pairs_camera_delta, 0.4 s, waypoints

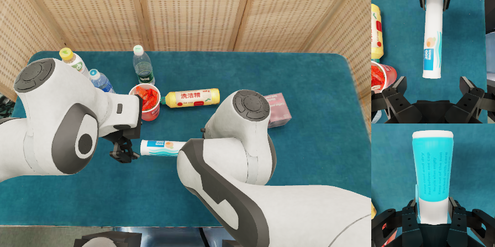R 59 80 729, -17 35 92, -6 93 -36, 44. L -131 42 648, 28 35 89, -1 93 -37, 85. Camera 861, 0 -37 -93

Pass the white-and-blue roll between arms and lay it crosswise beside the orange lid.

R: position x=-27 y=-6 z=-2 rotation rx=-0.3 ry=-0.1 rz=-0.1 grip=-40 | L: position x=+14 y=+3 z=+13 rotation rx=+0.0 ry=+1.5 rz=-0.6
